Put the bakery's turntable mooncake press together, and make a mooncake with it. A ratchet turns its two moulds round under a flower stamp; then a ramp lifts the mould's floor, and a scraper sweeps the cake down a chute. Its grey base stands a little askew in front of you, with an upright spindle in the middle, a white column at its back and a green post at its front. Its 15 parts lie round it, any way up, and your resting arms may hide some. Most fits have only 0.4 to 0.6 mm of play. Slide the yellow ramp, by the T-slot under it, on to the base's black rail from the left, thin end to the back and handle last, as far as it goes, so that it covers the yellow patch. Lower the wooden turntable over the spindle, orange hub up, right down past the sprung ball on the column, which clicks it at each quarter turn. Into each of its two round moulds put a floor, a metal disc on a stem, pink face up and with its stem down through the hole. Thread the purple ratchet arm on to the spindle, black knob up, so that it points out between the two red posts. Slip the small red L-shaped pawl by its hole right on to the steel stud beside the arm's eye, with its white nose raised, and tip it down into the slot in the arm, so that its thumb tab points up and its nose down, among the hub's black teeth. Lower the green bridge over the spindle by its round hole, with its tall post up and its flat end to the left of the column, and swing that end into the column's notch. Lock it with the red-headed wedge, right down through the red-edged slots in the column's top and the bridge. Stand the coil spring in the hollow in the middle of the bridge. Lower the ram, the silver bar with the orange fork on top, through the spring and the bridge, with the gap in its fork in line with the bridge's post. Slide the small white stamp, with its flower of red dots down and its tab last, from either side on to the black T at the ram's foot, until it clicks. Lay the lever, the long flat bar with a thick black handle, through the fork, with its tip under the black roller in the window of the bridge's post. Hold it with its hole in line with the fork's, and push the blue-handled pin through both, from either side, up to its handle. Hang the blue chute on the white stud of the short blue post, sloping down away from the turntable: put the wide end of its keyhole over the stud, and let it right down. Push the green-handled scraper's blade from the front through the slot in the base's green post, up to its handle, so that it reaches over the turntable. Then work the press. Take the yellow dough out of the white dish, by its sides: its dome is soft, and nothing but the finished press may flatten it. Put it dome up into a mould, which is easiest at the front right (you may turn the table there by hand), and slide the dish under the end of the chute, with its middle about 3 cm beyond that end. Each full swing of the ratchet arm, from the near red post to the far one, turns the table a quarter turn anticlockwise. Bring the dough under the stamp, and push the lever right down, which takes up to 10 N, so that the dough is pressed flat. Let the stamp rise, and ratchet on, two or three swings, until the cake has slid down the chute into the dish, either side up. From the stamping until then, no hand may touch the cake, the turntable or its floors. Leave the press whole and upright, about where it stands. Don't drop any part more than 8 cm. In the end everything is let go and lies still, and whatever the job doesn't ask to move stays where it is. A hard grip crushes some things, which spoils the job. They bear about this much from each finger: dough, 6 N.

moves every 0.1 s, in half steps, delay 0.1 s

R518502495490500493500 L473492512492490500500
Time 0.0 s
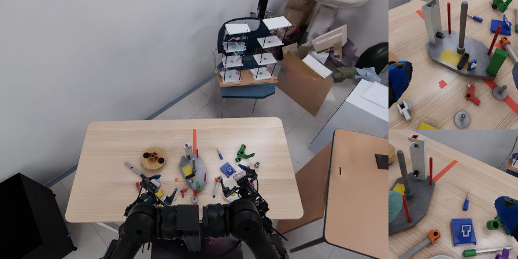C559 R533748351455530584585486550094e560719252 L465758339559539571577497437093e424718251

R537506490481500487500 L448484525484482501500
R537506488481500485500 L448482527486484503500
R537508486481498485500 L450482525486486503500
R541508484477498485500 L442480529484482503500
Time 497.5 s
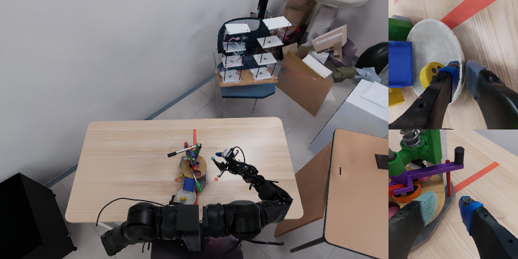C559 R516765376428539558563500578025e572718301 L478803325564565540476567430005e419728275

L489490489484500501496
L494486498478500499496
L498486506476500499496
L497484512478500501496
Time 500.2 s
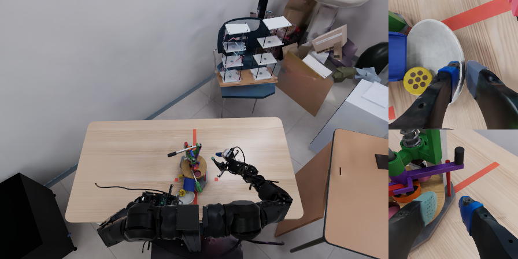C559 R516765376428539558563500578025e572718301 L476797324565575508477530407005e416726282

L503512488524500501496
L505510486524502501496
L505510484524502501496
L505512484524502499496
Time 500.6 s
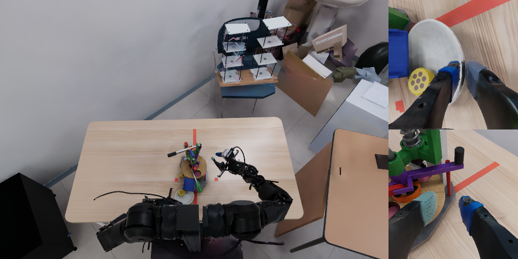C559 R516765376428539558563500578025e572718301 L476799325564574522477545414005e416725278

L505512484524504499496
L507514484524502499496
L507512484522502499496
L505512484520502499496
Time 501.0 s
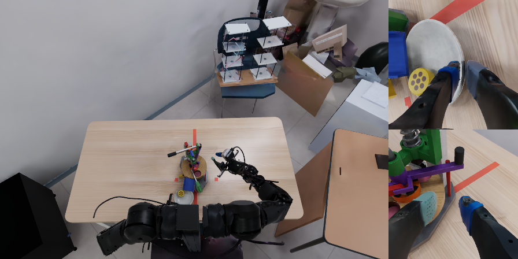C559 R516765376428539558563500578025e572718301 L475802324563570535476560424005e416725275

L503508488514502499496
L501504486506502498496
L499502484
L497502480502504498496
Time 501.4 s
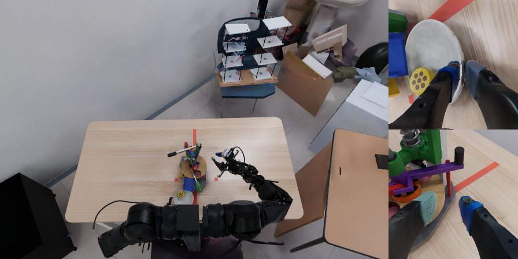C559 R516765376428539558563500578025e572718301 L475803323563566541477566429005e417726273

L499502482
L501502484
L503502488
L503500488
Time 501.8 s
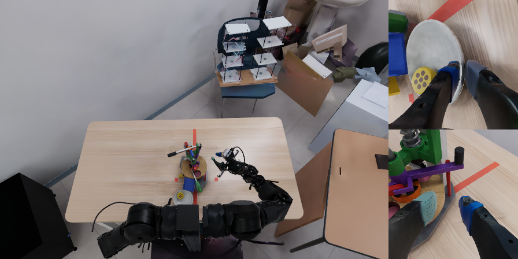C559 R516765376428539558563500578025e572718301 L474803322563565542477567430005e417726273

L505500488
L502502492
hold
hold
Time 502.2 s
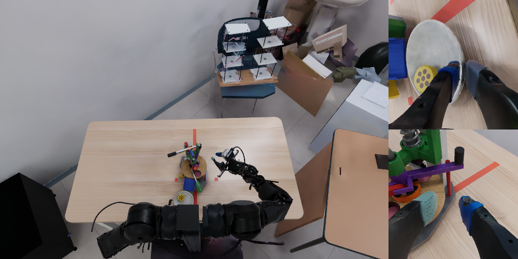C559 R516765376428539558563500578025e572718301 L475803321564565540476567430005e417725273

hold
L503500510
L505500516
L507500518
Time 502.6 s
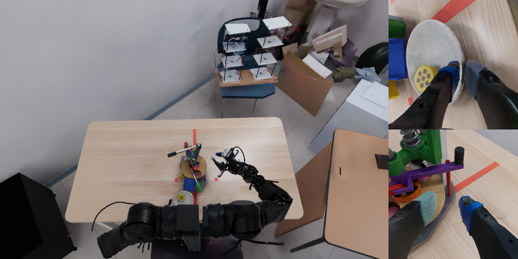C559 R516765376428539558563500578025e572718301 L475803321565565540476567430005e417726273

L505500514
L505500518
L507500524
L506500528
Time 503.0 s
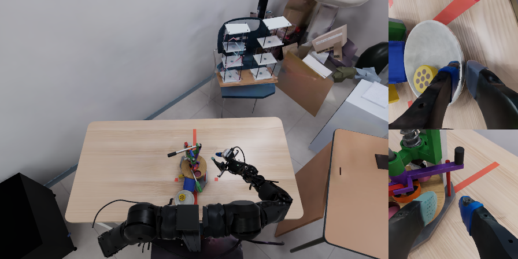C559 R516765376428539558563500578025e572718301 L476803322565566538474566430005e417726274

L506500530504494502496
L502500530506492502496
L500500530506492502496
L498498530506492502496
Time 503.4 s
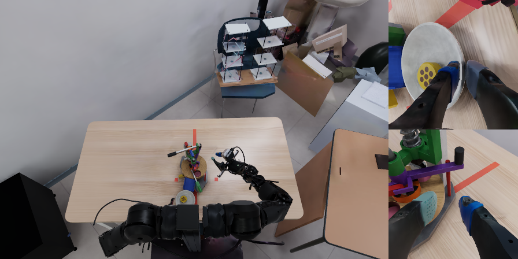C559 R516765376428539558563500578025e572718301 L477803321566566536474565429005e418727274

L498498532506492502496
L496498532506492502496
L496498532506492502496
L496498532506492502496
L496498532506492502496
L496498532506492502514
L496498530506492502512
L499496524506494500507
L499498514
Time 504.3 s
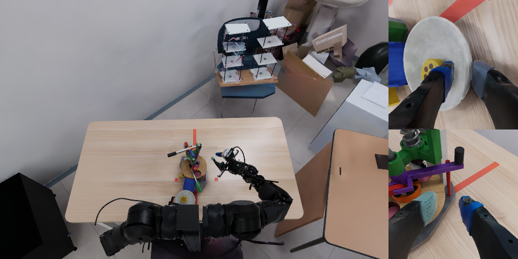C559 R516765376428539558563500578025e572718301 L477803324565566538474566429016e418727275

L499496512
L499496510
L498498506
L500498506
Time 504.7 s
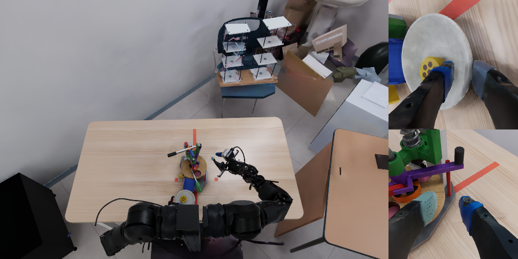C559 R516765376428539558563500578025e572718301 L476804324564566539475566429016e419728275

L500498504
hold
hold
L490488495
L479478489
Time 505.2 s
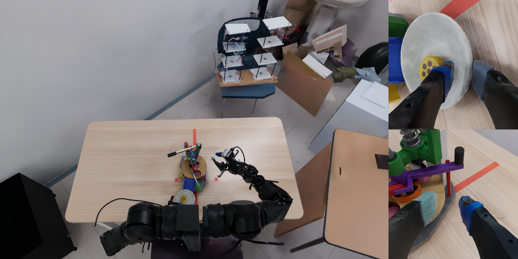C559 R516765376428539558563500578025e572718301 L476803325564566540476567430016e418727275

L465470478
L462468468
L458454464
L454442463496504502500
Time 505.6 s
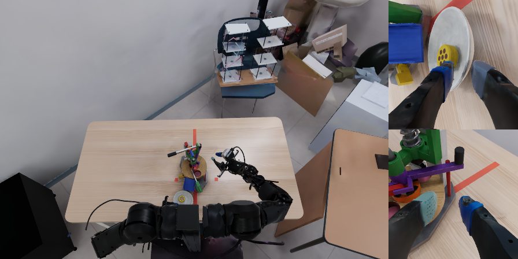C559 R516765376428539558563500578025e572718301 L470796324564564543477569431016e412719273

L452436467496504502500
L454434467494504502500
L473462474494506502500
L495492480494506502500
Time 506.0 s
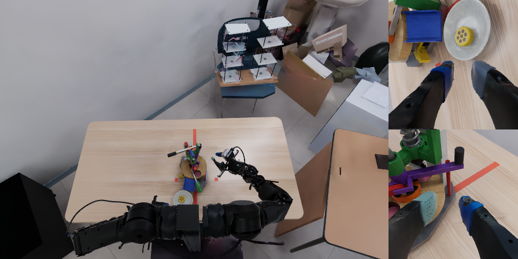C559 R516765376428539558563500578025e572718301 L460782321563564543477569431016e404705274

L503506482494502502500
L501508482494502502500
L499508482494504502500
L499508482494504502500
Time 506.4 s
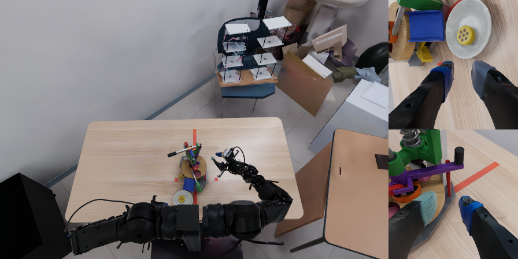C559 R516765376428539558563500578025e572718301 L460781321564564543477569431016e403703275

L499506486
L501504490
L498504494
L500502496
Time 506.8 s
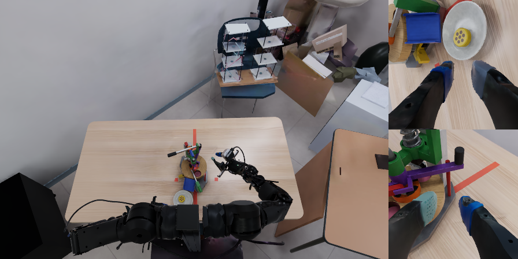C559 R516765376428539558563500578025e572718301 L460782319564565542477568430016e403702275

hold
hold
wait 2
L504524500500508500500
L508544498500514500500
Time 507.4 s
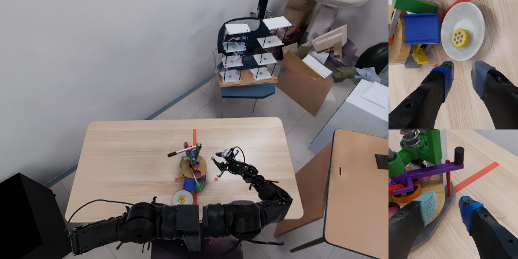C559 R516765376428539558563500578025e572718301 L460783319565565540475567430016e403703275

L506548504502512500500
L504532504502508500500
L506526506500506500500
L510522505
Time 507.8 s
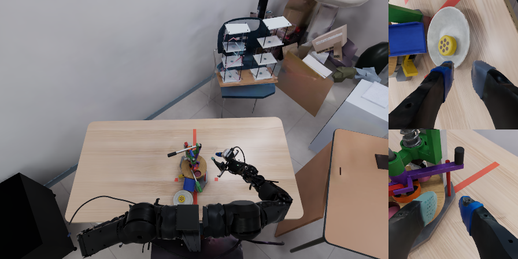C559 R516765376428539558563500578025e572718301 L462790318568565534469568433016e406711274

L508520506500502500500
L508516504500504500500
L508514504
L508514504502502500500
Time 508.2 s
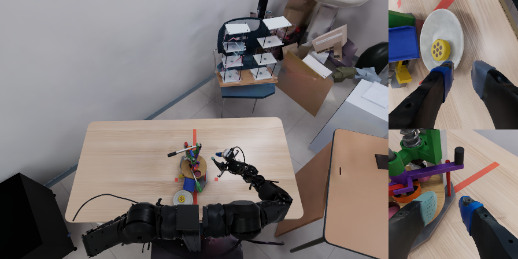C559 R516765376428539558563500578025e572718301 L463794319569565532467567434016e408715274

L508514502500504500500
L508512502
L504506504
L502502502
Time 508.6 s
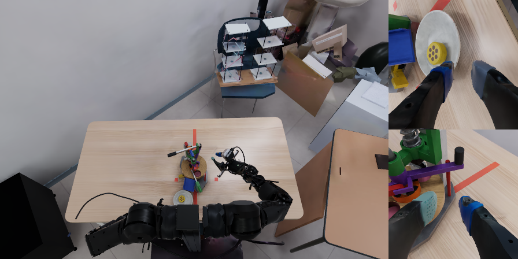C559 R516765376428539558563500578025e572718301 L464796319569566530465567435016e410717275

hold
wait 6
L512510509
L519518515
L521516513
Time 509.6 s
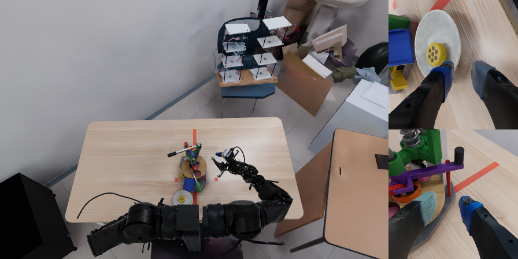C559 R516765376428539558563500578025e572718301 L466798320569565531465567435016e411719275

L516514509
L512514505
L510512505
L508510502
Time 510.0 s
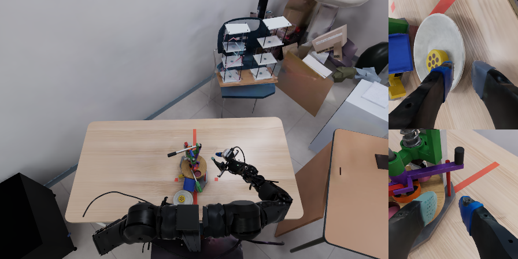C559 R516765376428539558563500578025e572718301 L469800322569565531466568435016e414723276

L508510502
L510510503
L508508502
L504506502
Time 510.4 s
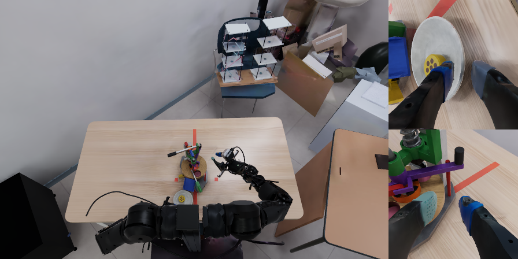C559 R516765376428539558563500578025e572718301 L472802323570565531466568435016e415725276

L500506500
L500504500500500500484
L500502500500500500484
L498502500500500502495
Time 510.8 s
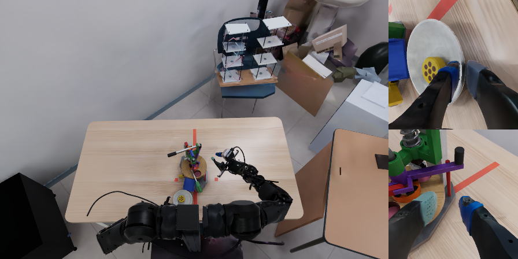C559 R516765376428539558563500578025e572718301 L472803323570565530466568435005e416725277

hold
hold
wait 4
L500500498500500506496
L500498496497500510496
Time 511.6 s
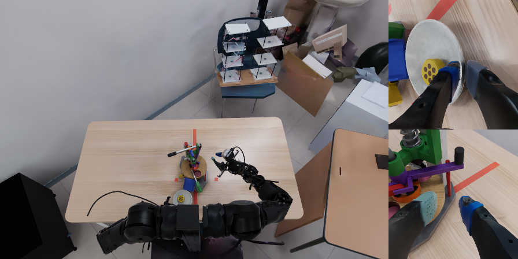C559 R516765376428539558563500578025e572718301 L472803323569566530465567435005e416725277

L500498496495500510496
L500496496493500510496
L500494496492500508496
L500492498490502503496
